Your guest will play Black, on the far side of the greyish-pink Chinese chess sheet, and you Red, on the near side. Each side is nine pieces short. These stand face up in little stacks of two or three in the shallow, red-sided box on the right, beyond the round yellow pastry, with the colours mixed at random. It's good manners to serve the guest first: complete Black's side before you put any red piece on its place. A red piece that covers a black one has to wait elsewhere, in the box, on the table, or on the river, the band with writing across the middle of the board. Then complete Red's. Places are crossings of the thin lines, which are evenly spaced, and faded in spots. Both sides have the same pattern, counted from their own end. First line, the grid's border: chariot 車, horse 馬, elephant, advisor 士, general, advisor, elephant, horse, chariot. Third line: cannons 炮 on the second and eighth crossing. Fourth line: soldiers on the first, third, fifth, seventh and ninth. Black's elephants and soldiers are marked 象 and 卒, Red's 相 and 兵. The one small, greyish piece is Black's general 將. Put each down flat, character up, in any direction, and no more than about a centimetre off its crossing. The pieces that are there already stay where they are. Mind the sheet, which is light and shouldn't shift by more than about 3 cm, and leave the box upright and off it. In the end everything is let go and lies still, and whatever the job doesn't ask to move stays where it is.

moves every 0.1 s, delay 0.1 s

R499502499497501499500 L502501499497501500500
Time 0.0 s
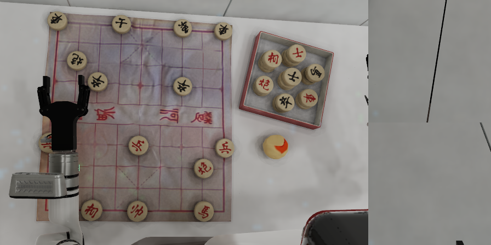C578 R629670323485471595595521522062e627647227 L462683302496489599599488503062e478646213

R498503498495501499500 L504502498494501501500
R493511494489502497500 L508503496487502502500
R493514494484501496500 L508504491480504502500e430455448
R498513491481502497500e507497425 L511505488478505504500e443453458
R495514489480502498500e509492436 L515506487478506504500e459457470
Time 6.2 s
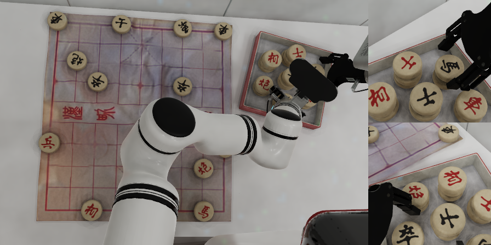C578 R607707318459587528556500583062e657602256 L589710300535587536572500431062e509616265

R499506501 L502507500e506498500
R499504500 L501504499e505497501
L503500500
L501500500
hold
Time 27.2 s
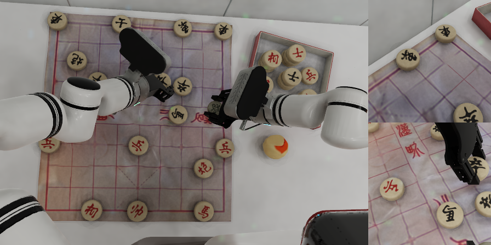C578 R540704293454587521541500591035e629623262 L511706309535587535572500430045e456592258

R489516495 L479508502
R491515495 L480508502
R493513496 L490509500
R497512498 L494512500e497514494
R498511498 L497512498e497514494
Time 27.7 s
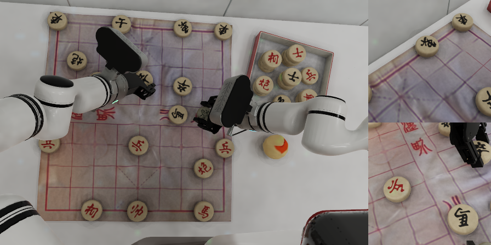C578 R536711291454587521541500591035e624627260 L502710311534587536572500431045e454594256

R498508498 L497510497
R498506498 L500508498
R498506498 L502507499
R498507498 L502507499
R498507498 L502507499
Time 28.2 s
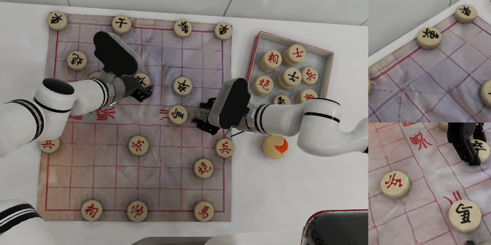C578 R536715291454587520541500591035e623628259 L501715310534587536572500430045e453599254

R498506499 L502507499
R498504499 L503504498
R498501498 L502502498
R498500497 L501502497
R499500498 L501502497
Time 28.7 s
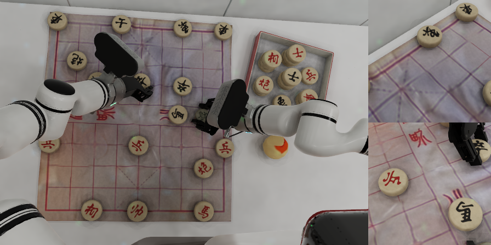C578 R536717291454586521541500591035e622629258 L501716311535587536572500430045e454601254

L501502497
L501502497
L501502498
L501502498
R499500499500500500522 L501502497500500500514
R499500499500500500522 L501502497500500500507
R500500500500500500515
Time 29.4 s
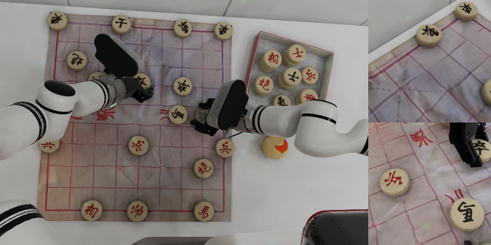C578 R536717291454586520541500591048e622629258 L501717310535587536572500430051e454601254

hold
hold
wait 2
R500495500 L500494500
R500489500 L500489500
R500484502 L498484503
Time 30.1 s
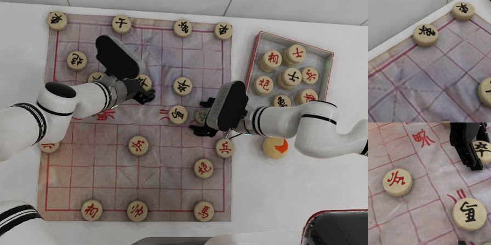C578 R536716290454587520540501591056e623629259 L502716309535587535571499430052e453600254

R501482504 L496482504
R501480504 L499483501
R501477504500501499500 L501485499
R511476509 L506488493
R521476515500501498500 L509490490
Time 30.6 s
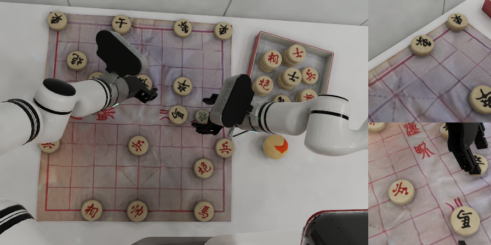C578 R536706290454587519541501591056e625625261 L504708308535587535571500430052e452594254

R523483516500502497500 L508493491
R522487516e514492501 L508496490
R527489517499501499500e517493498 L511497487
R533491520499503498500 L515497484
R533493520499503498500 L512499486
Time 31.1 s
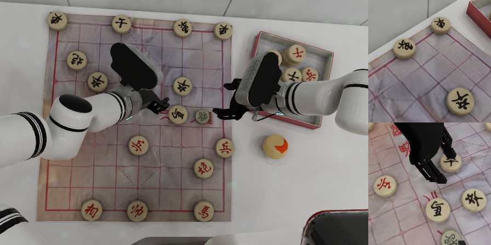C578 R548698298457588519542500591056e633619263 L510706301535587536571500430052e450593252

R533494520499503498500 L513501486
R533494521499503498500 L513502485
R532496520499502498500 L514503485
R532498520499502498500 L513504486
R529498517499502498500 L512504488
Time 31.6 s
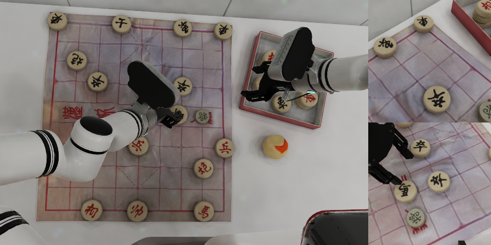C578 R564696307461590519544500590056e640614263 L517706294535587536572500430052e450596251

R529499518499503498500e506500497 L512505488
R530501519499503498500e504501497 L513505487e505510502
R521503511 L510504489e505506503
R517503510499502499500 L509502493
R518503512499501498500 L508502493
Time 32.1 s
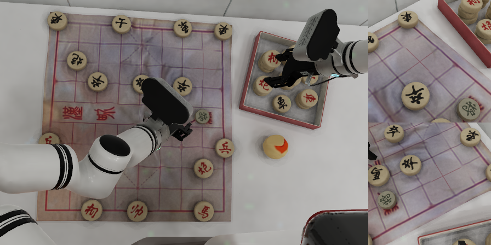C578 R577697315465592518547500588056e643612262 L523708288535587536572500430052e451601251

R516501511 L508502491
R511500509500501500500 L506503493
R510502508499502499500 L505502494
R509503507 L504502494
R504501505 L503502496
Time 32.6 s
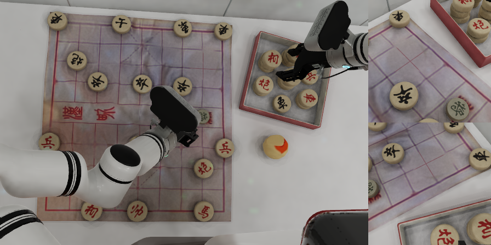C578 R586699320468593517549500587056e642612263 L527709285535587536572500430052e453605251

R501502504 L503501496
R501504504 L504501496
R500505503 L503501495
R500504502 L503501496
R500503502 L502501496
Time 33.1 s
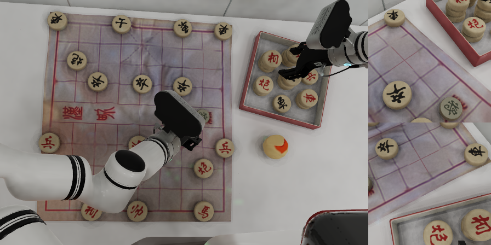C578 R588702321469593517548500588056e641613263 L528710283535587536572500430052e453607251

R499502501 L501501498
R498500501
R498499501
R498499501
R498499501
R498499501
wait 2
R493499504 L506500506
R488500507 L512500512
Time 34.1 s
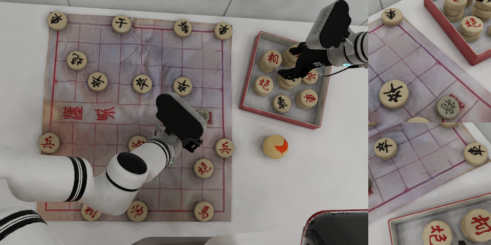C578 R587703322468593517549500587056e640613263 L529710282535587536572500430052e454607251

R484502508 L518501515
R484504508 L519502515
R487503506 L516501510
R491504504 L513503507
R494506503 L510506505
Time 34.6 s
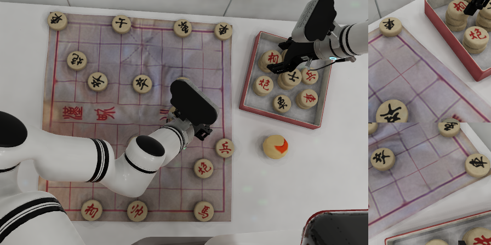C578 R581704325468593517549500587056e633614266 L535712289534587536572501430052e461608257

R495506502 L509505504
R495504501 L508503502
R497504501 L505504501
R498505501 L504506500
R499506500 L503507500
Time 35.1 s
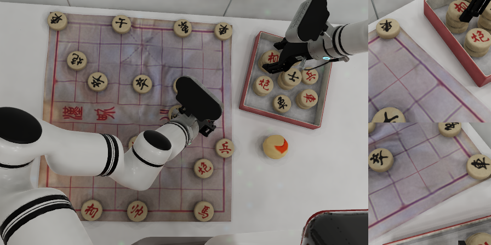C578 R580707326468593517549500587056e630615266 L538714291534587536572501430052e464610258

R498506500 L503507499
R499504500 L503504498
L502501498
hold
hold
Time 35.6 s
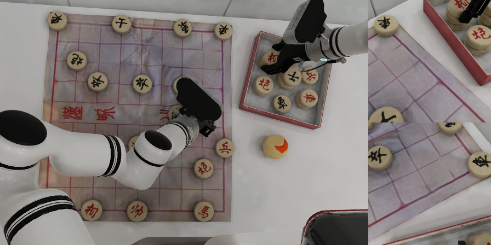C578 R579709326468593517549500587056e629616266 L538717291534587536572500430052e465612258

hold
R500500500500500499480 L501500499500500500476
R500500500500500499481 L501500500500500500476
R500500500500500499488 L501500500500500500486
R501501499500500500493 L501500500500500500493
R500500499500500500493 L500500500500500500493
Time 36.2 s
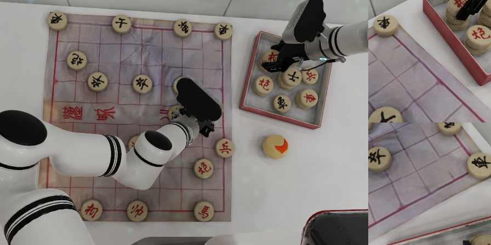C578 R579709326468593518549500587045e628616267 L538717291535587536572500430035e465612258

R501501500500500500493 L500500500500500500493
R502498500 L500498500
R501496500 L500497500
R502489501 L499492501
R502484501 L498487502
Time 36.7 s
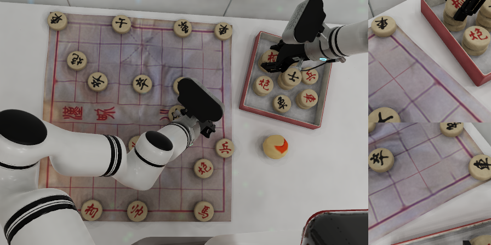C578 R579707326468593517548500588045e629615267 L539716291535587536572500430035e464611258

R502477502 L498482502
R502473502 L498480503
R502482503 L498487504
R501493503 L498496504
L498499502
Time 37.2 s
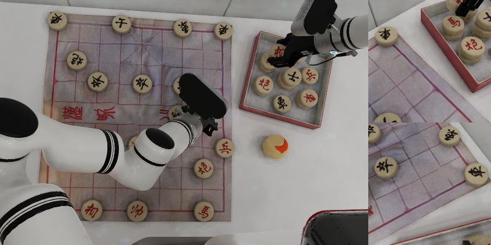C578 R579699326469593517548500588045e633611267 L539709291535587536571500430035e463605260

hold
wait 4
R504501491500500500504 L494499509500498500504
R508502482 L489498518500496500500
R516506474 L483497527500493500500
R519506470 L482495530500491500500
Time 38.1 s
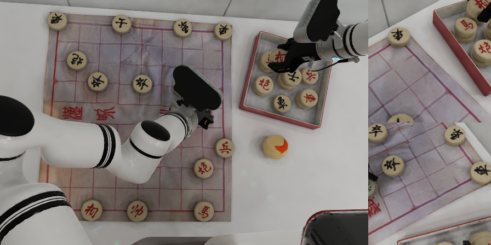C578 R580698321468593518548500588045e638611265 L535708296533587537575500434035e463603261

R518505472 L483495528500491500500
R518505472 L484494527500491500500
R517504470 L482494529500491500500
R519505467 L481494531501491500500
R514504480 L488496519501494500500
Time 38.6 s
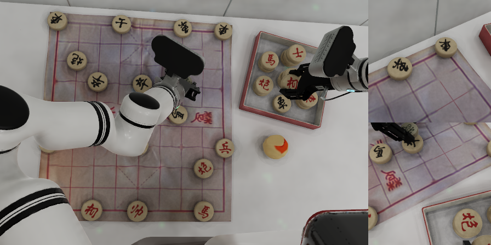C578 R587699306468593518548500588045e651612256 L525706311526587542585500447035e463598262

R514506480 L489498519500494499500
R513506473e515508477 L484498526500492499500
R517509466e517509472 L479498531500490501500e511488509
R512506479 L489499518500495500500e510491507
R512507480 L493498520501495500500
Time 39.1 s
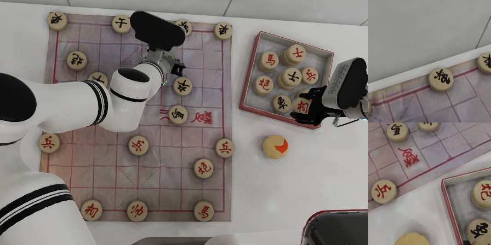C578 R593701294468593518548500588045e660614245 L516705323520587546592500461035e466595265

R513508474 L487502525500492500500
R516511468 L483501530500491500500
R516511470 L486503527500490499500
R515512469 L486505528500489499500
R512510475e506505475 L491506520499492499500
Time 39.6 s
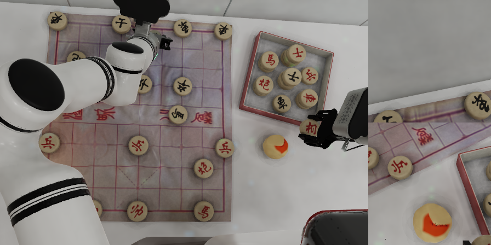C578 R599705281468593518548500588045e666615234 L507706337511587549597501477035e473593268

R510511479e503507477 L495505518500493499500
R508512482 L495507518500492499500
R505511483 L495507514500493500500
R502513490 L503508509500497499500
R500514496 L503512505499499499500
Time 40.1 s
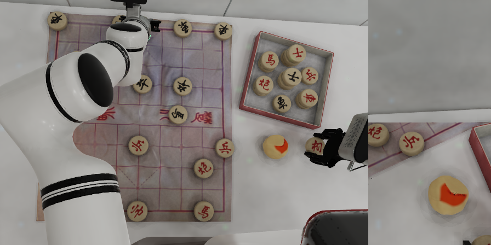C578 R604710272469593518548499587045e668617224 L500709346504587550600501491035e484595272

R499513497 L503512504
R498509497 L509508503500500498500
R498508497 L509507500
R498508498 L504508499
R499508497 L503508499
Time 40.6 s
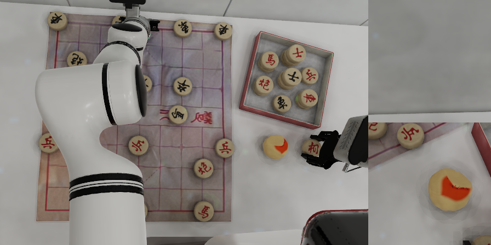C578 R604715272469593518549499587045e667619223 L500713348503587550600500494035e493599272

R499508498 L504509498
R499508498 L503509498
R498505498 L503506498
R498502497 L503503498
R498502497 L502501499
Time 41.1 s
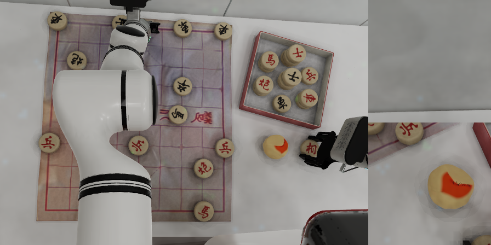C578 R604717272469593518549500587045e666620223 L500716348503587550600500493035e496602272

R499502497
R499501498
R499501498
R499501498
R499501498
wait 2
R500501498499501500514 L500500500500500500514
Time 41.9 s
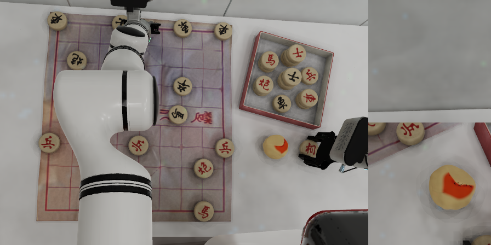C578 R604717272468593518548499588045e666621223 L501716348504587550600500493035e496602272

R500501498499501500513 L500500500500500500506
R500500500500500500508
hold
hold
hold
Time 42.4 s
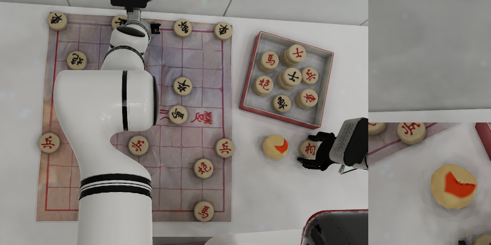C578 R604718271468593517549500587056e666621222 L501716348504587550600500493041e496602272

hold
R501498501 L500497500
R501496501 L500494500
R501494501 L498492501
R501493501 L496491502
R501492501 L496490502
R501491501 L496490502
